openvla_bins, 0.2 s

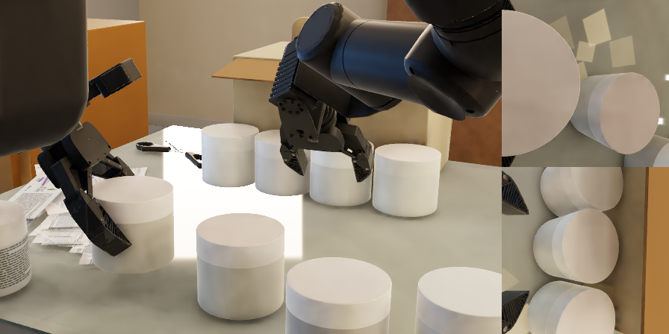R 128 8 1071, 24 48 84, 94 11 -33, 82. L -134 90 874, 58 80 16, -15 29 -94, 99. Camera 397, 0 -95 -30

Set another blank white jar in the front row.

133 129 105 129 119 125 215 134 122 139 128 122 126 138
